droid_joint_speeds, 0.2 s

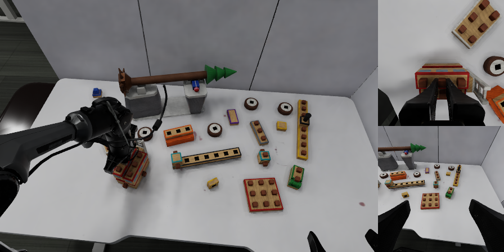R joints -4 0 -25 14 57 -14, 118 -274 240, 90 13 -42, 13 -99 -2, 100. L joints -23 101 -64 8 58 -104, 303 208 88, 3 11 -99, 98 -22 0, 13. Camera 13 -10 697, 57 6 -82, 11 -99 0

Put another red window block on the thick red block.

[0.00, 0.00, 0.00, 0.00, 0.00, 0.00, 0.00, 0.01, 0.01, 0.04, 0.00, -0.05, 0.00, 1.00]
